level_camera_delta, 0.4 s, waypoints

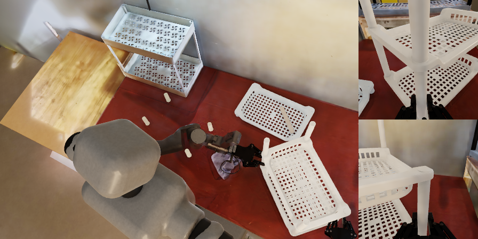R 308 1145 163, 19 9 98, 98 0 -19, 17. L 85 1144 371, 90 26 -35, -36 0 -93, 17. Camera 1240, -18 88 44, 98 20 0

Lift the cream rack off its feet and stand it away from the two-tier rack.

R502498499500500500535 L500501500501500500534
